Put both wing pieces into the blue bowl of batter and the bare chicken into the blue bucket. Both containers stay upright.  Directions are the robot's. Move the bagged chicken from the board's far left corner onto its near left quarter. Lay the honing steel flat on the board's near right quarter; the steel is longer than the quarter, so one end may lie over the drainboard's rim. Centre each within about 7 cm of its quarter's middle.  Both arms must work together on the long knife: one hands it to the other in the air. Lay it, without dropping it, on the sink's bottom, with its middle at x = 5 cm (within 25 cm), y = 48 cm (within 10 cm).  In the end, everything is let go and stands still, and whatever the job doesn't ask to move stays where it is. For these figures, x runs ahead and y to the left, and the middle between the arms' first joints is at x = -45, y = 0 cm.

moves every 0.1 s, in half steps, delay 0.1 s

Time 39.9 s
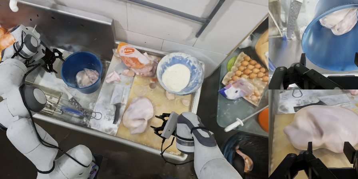C572 R529787296432565533543500590060e572652205 L389800384541587472537512592088e390692297

L759462402456450503500e622394468
L757462380452444504500e625390451
L746462360448440507500e624392437
L730462343445436510500e618394422
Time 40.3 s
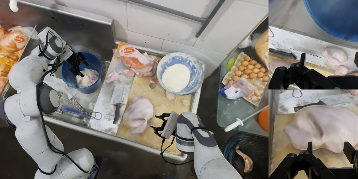C572 R529787296432565533544500590060e572652205 L432796373553577463515535593088e406681296

L712462332444434514500e609398407
L688462325442434516500e599404397
L665462324442434516500e584412388
L639464327442436516500e570422385
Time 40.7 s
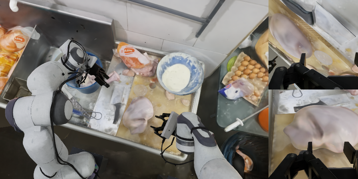C572 R529787296432565533544500590060e572652205 L468791351564565458485564576088e421670287

L614468337445440518500e555432386
L591472352448446517500e540440389
L571474370456452515500e527450398
L552478391464458514500e517458408
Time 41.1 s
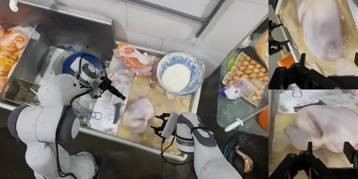C572 R529787296432565533544500590060e572652205 L490787325573555458461583540088e430661274

L533480415471468510500e510466420
L517484443483478508500e503474438
L504486471493486506500e501482455
L498488490499492504500
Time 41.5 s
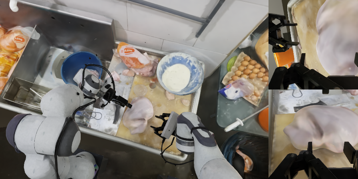C572 R529787296432565533544500590060e572652205 L495786315576551460454586523088e432658268

L498490498503494503500
L498490500505496503500
L500490500505498503500
L500490498505498503500
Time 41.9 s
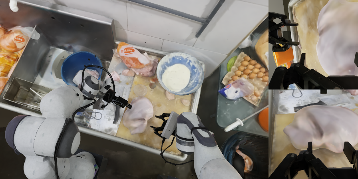C572 R529787296432565533544500590060e572652205 L495786315576551461453586521088e432657266

L500490498505498503500
L500492498
L498494498
hold
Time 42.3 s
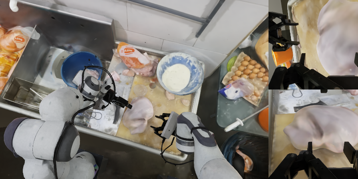C572 R529787296432565533544500590060e572652205 L495784314576553462452585523088e432656264

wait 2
L500504502
L500504502
L500504502
L500504502
L500504502
L500504502
L500504502
R493526495500510500500 L503534505500508500500
R486548493500516500500 L506558507500516500500
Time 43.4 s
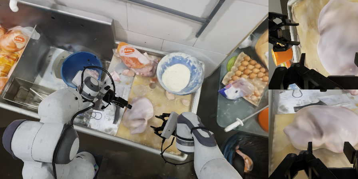C572 R529787296432565534545500589060e571652206 L494784314576553463452585523088e432657264

R483562487500516500500 L506570509500520500500
R486578483499506496500 L508578510500520498500
R491578488 L510574508500516500500
R495570495 L508566507502514500500
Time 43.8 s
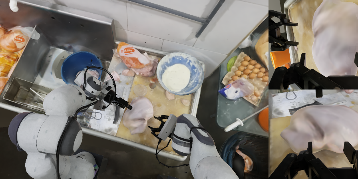C572 R526792295434564540553501585060e569653209 L495791314575553460453585524088e434659270

R495556503 L507550505502510500500
R490544508 L509538502503510497500
R486536511 L509528502503508497500
R484534512 L511526504503506497500
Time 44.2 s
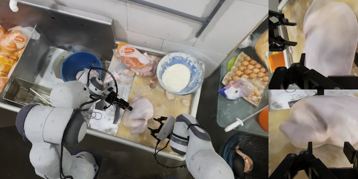C572 R526798295435565540553501585060e566654215 L495798314573553457453585524088e436662276

R486530509 L511522504503506497500
R486528509 L515522503503506497500
R486528509 L517524503503506497500
R485524507 L517522503503504497500
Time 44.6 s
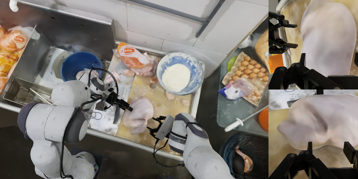C572 R525799295435565540553501585060e565655217 L495800313573553457452584524088e436663278

R485522507 L515518505505504495500
R489522504 L513514505505504495500
R491520504 L511512506503504495500
R495520503 L509510506503504497500
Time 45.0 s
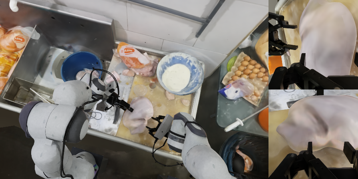C572 R524800296435565539553501585060e564655219 L496801313572554457452584525088e437664279

R495520503 L510510508503504497500
R494520501 L509508506
R496518501 L507508505
R498516502 L505506503
